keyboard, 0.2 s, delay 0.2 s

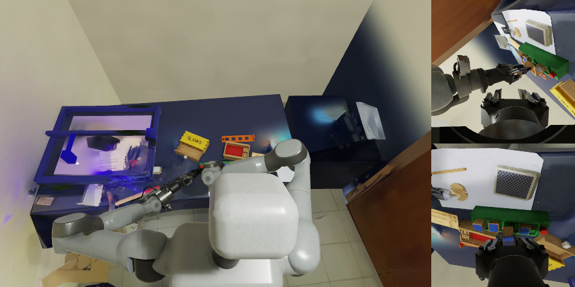R 5 1260 601, 10 81 58, -98 16 -6, 28. L -94 1162 519, 77 6 63, -42 80 44, 45. Camera 1347, 0 86 50, 100 1 0

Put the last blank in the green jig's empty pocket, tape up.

R> a1 f7 x28
